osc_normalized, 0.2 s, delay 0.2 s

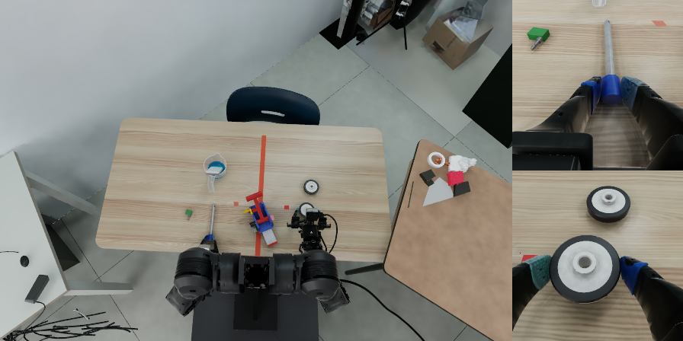R 263 -195 41, 87 0 -50, -1 -100 -1, 63. L 152 191 16, 96 -4 -29, -4 -100 0, 17. Camera -41 -6 1324, 35 1 -94, 2 -100 -1

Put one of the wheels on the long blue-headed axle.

[0.013, -0.005, 0.016, 0.069, 0.043, -0.071, 0.51, 0.000, 0.000, 0.000, 0.000, 0.000, 0.000, 1.00]
